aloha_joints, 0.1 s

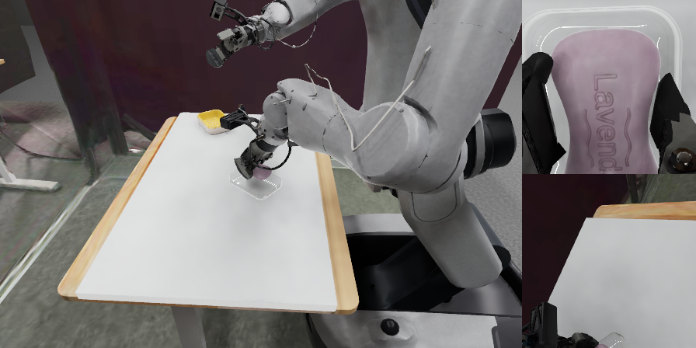R joints -90 -20 71 -102 12 -25 9, 446 -256 286, 70 69 -18, 41 -59 -70, 120. L joints 64 -67 -22 -97 62 24 -50, 316 -9 54, 39 -32 -86, -64 -77 0, 47. Camera 247 705 544, 5 -81 -58, -100 -6 0
[1.113, -1.175, -0.379, -1.696, 1.076, 0.412, -0.878, 0.39, -1.567, -0.340, 1.236, -1.780, 0.215, -0.442, 0.152, 0.99]

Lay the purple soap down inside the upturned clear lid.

[1.127, -1.170, -0.382, -1.687, 1.076, 0.420, -0.859, 0.21, -1.567, -0.340, 1.236, -1.780, 0.215, -0.442, 0.152, 1.00]
